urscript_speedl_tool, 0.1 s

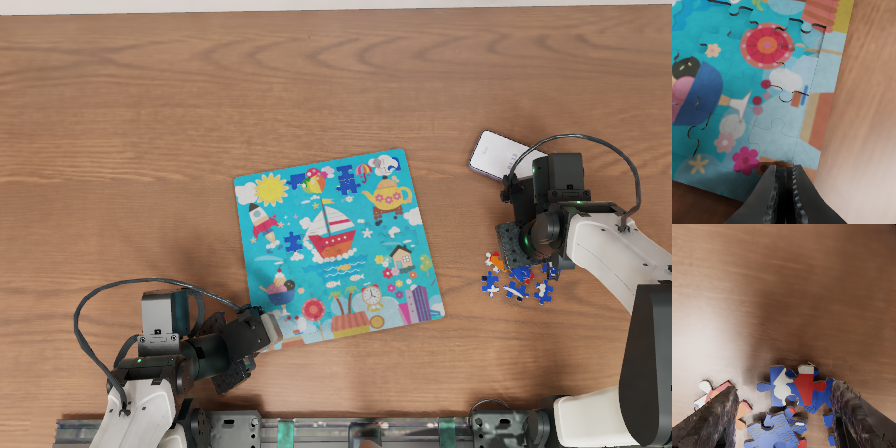R 282 861 261, 2 98 19, 98 -5 18, 50. L -127 869 110, 59 75 28, 43 -1 -90, 0. Camera 890, -1 95 33, 100 2 0

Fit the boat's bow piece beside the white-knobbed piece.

speedl(in_tool([-0.001, 0.012, 0.019, -0.01, -0.01, 0.03]), a=5) # right
rq_move(117) # right
speedl(in_tool([-0.003, -0.001, -0.002, 0.00, 0.00, 0.00]), a=5) # left
rq_move(255) # left
